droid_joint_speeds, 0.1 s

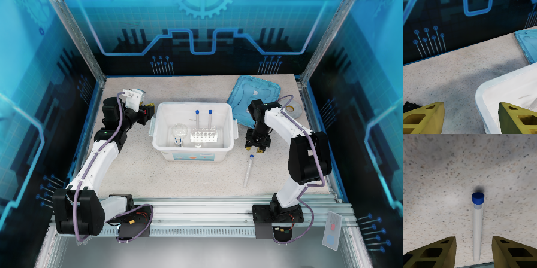R joints 14 98 70 -69 -5 32, 259 -224 83, -14 6 -99, -31 -95 -1, 27. L joints -3 68 47 -2 21 8, 380 225 251, 85 -39 -36, -42 -91 0, 43. Camera -165 2 959, 50 0 -87, 0 -100 0

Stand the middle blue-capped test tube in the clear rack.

[-0.02, 0.01, -0.09, 0.00, -0.01, -0.02, 0.72, 0.00, 0.00, 0.00, 0.00, 0.00, 0.00, 0.54]
